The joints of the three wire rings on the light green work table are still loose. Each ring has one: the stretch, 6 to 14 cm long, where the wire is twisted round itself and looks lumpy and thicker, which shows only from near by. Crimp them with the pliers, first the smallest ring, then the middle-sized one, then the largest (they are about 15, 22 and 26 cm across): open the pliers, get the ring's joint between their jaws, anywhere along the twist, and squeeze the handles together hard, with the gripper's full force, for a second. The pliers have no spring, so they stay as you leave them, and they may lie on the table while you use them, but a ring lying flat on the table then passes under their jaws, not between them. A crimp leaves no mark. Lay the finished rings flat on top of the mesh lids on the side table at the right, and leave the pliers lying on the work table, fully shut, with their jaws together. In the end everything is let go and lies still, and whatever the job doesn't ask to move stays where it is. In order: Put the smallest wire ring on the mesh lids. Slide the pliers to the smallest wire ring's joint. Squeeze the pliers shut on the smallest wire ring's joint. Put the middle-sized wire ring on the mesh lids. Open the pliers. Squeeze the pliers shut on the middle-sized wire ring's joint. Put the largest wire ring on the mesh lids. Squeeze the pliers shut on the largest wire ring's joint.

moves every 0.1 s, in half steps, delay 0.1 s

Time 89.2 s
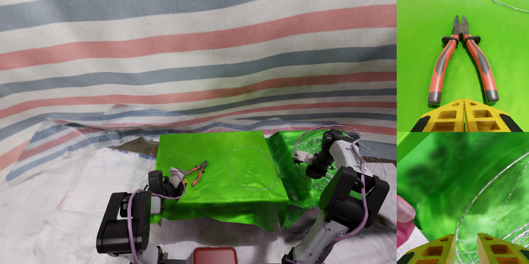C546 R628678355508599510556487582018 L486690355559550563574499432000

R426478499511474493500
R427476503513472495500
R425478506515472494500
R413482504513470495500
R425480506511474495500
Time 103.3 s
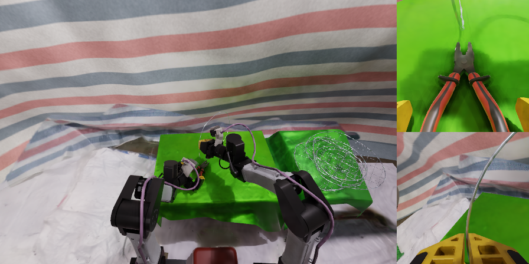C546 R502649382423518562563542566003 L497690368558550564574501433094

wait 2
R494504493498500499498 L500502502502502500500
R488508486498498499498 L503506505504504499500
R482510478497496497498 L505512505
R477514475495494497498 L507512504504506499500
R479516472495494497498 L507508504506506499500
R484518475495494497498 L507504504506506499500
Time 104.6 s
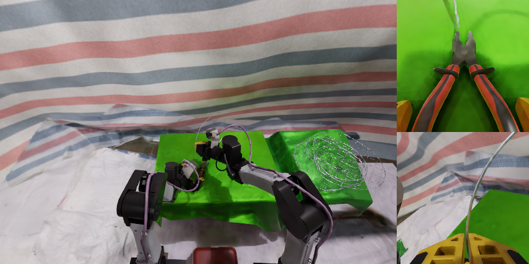C546 R497650379421519558560542568003 L497696368558551563574499432094

R495518479495498497498 L504502499504504499500
R500516484 L503500497
R503516485 L503500495
R503514485 L503500495
R503514485 L503500495
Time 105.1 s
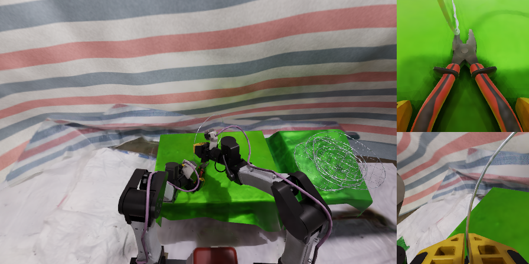C546 R496651378420519557559541569003 L498696369559551563573500432094

R501512485 L503500495
R499506488 L503500495
R500500492 L501502496
R501494496 L501502496
R502494500 L499504496
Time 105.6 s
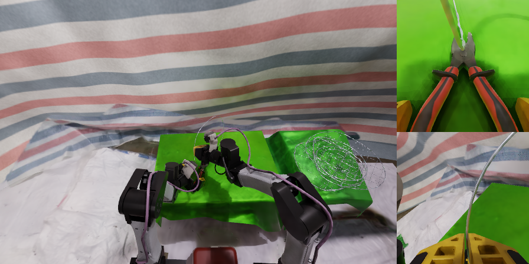C546 R496653376421521557560541568003 L498696369560550563572500431094

R502496500 L499504496
L499504496
hold
hold
hold
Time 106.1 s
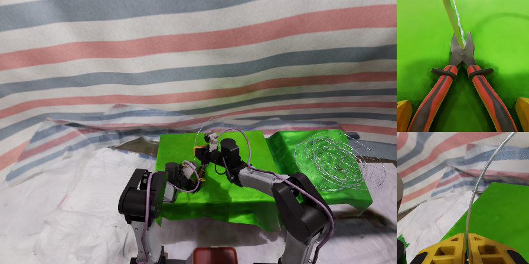C546 R496653376421521557560542568003 L498696368560550563572500431094

L500502498498500500460
L500502498498500500460
L500502500498500500460
R497500497 L495502503498498500460
R495500495 L495502503498498500460
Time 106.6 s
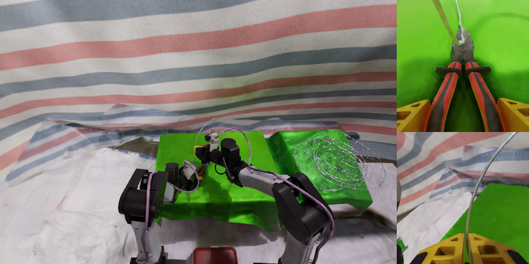C546 R497653377422521559562542566003 L499696368561549562571500430058

R495500495 L495502503499498502460
R495500495 L495502503499498502460
R495498495 L495502503500498502460
R495498495 L495500503500496502460
R495498495 L495500503
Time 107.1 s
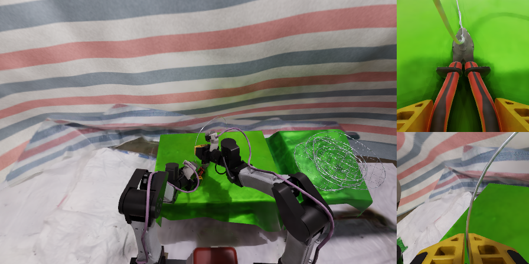C546 R497653377422521559562542566003 L499696368561549562571500429055

R495498495 L495500503
R495498495 L497500503
R495498495 L497500503
R495500495 L497500503
R495498495 L497500503
R495498495 L497500503
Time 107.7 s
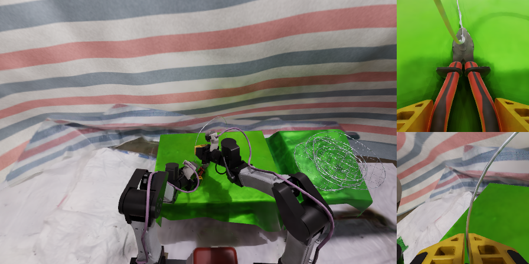C546 R497653377422521558561542567003 L499696368561549562571500430055

R495498497 L497500503
R495500497 L497500503
R495500497 L497500503
R495500497 L497500503
R497500497 L497500503
L497500503
L497500503
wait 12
L496500501498498500514
hold
hold
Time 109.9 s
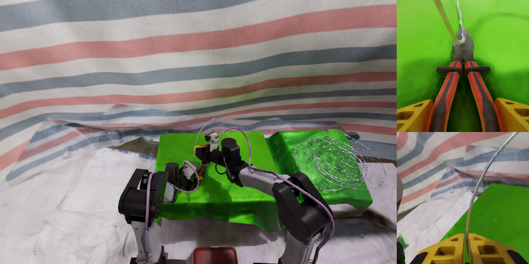C546 R496652375420521556559542569003 L498696368560550562572500430061

R512500514498508500498 L504498499500502498492
R512500514498508500498 L506498499
R512500514498508500498 L504496499
R511502512498508500498 L504498499500502498506
R509502512498508500498 L504498499500502498507
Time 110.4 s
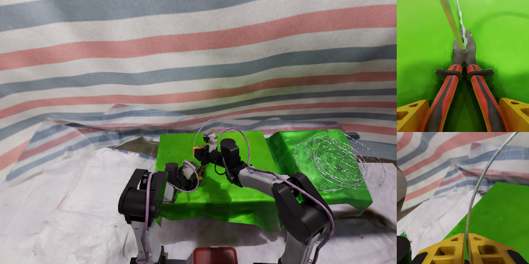C546 R495652375419521555558542570003 L498696368560550563572500431063

R509500512498506500498 L504498499500502498516
R509502510500506498498 L504498499500502500512
R509502510 L504498499500502500521
R508502508 L502498500500502500515
R508502508 L502498500500502500508
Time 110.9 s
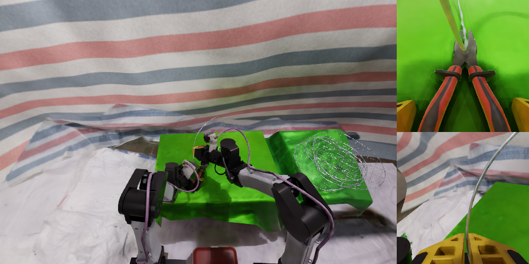C546 R495652375419521556559543569003 L498696368560550562572500431090

R506500507
R505500505
R503500503
hold
hold
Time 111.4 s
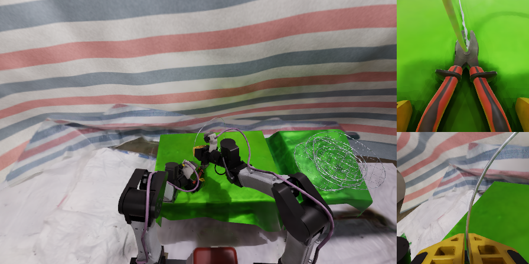C546 R495653375420521556559543568003 L498696368560551562572500430094

hold
hold
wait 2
R499496502
R498496500
R500496502
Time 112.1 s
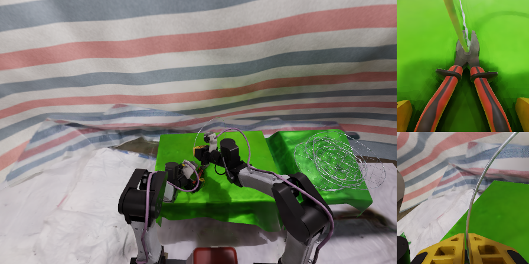C546 R496653375420522556560543568003 L498696368560551562572501430094

R502490501
R505486503503500503498
R514470505507502504498
R522452507510506506498
R538432513515510505498
R549418517519512502498
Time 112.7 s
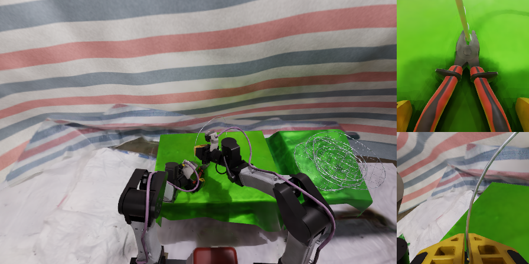C546 R497651376421521557560542568003 L498696368560551562572500430094

R564430528521516493498
R575450540519520483498
R562472535514518482498
R567492531510520475498
R572502528509520469498
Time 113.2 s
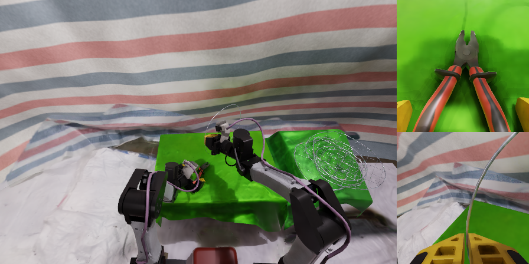C546 R509640382428519567569531565003 L498696368560551562572500430094

R568500525508518471498
R579498522507520468498 L500500500502498500460
R584500515506522466498 L500500500502498500460
R572502508505518470498 L500500500502498500460
R576508500502518467498 L500500500502498500460
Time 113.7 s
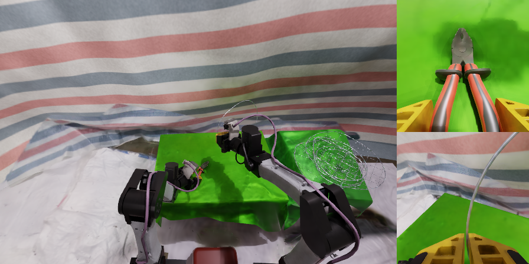C546 R524641386441529575581515557003 L498696368560551562571500430054

R581518495499518463498 L500500500502498500460
R572522491496516468498 L500500502502500500460
R577528486494514466498 L500500502502500500460
R580540481490514465498
R575546478488512466498
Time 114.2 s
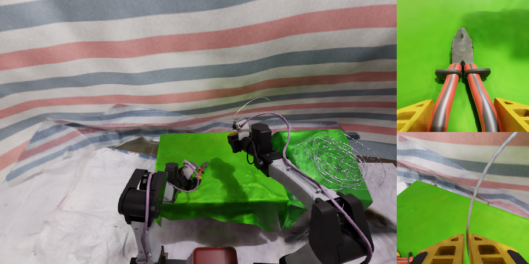C546 R538642385456539581587499549003 L498696368560550562572500430053

R580552475486512466498
R581556470483510465498
R579556469481510465498
R583554468479508466498
R584554465478506466498
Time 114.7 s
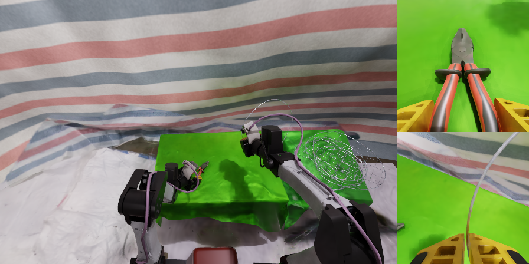C546 R553648382471552580589484543003 L498696368560550562572500430053

R584554465478504468498
R587552467476504469498 L500500502500500500514
R585548469477502471498
R586544471477500471498 L500500500
R559528480483498479498 L500502498498500500490
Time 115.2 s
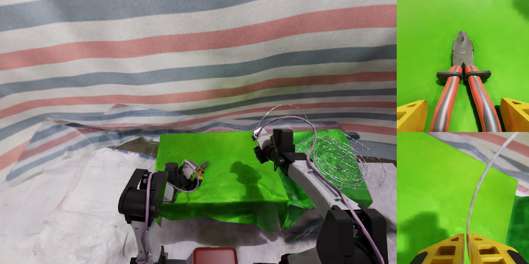C546 R570656377485567573587473542003 L498696368560549563572501430066

R558524484483498481498 L499504496496500501494
R565528487479498480498 L499504496
R579536485474498479498 L499504496
R563538489478498485498 L500504498
R562546483474496486498 L500502498496500501511
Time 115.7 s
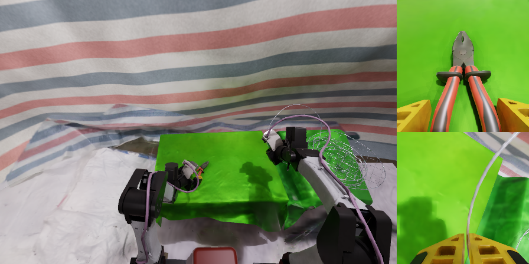C546 R585657374496574567583466544003 L498696368560549563572501430059

R564548483472496486498 L500498500498500500511
R576546484470496485498 L500496502500500500506
R561538488475496490498 L500496500
R561540481473494490498 L500496500500500502511
R563542481471494490498 L500496500500500502510
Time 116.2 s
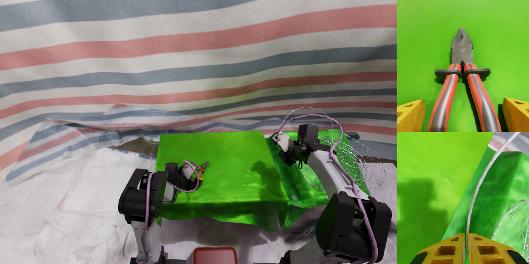C546 R599661372503582557580464548003 L498696368560550562572500430072

R577544479467494491498 L498496500500500500506
R561542479472496494498 L499496502
R559544473470494495498 L498496500498498500500
R559544471466492496498 L499494496
R572542473464490496498 L499494494496500501500
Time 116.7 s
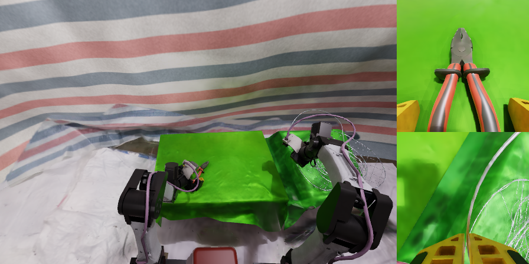C546 R613664370507588546577465554003 L498696368560551561572499430080

R558542474469494499498 L499496496
R555546462467492500498 L498484492496502501500
R556546458464490503498 L498472490
R568546457462488503498 L495458489498504500500
R551542463466492504498 L496466493
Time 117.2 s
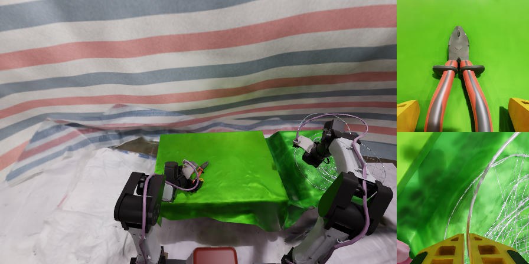C546 R627666368509594534573470562003 L498694366560554560572497431080

R548544450465492506498 L487464491
R544544442461488509498 L482460486500502498500
R555542439460486512498 L478446485503502497500
R540544445465490510498 L487454489505504497500
R540548437464492513498 L491464490505504497500
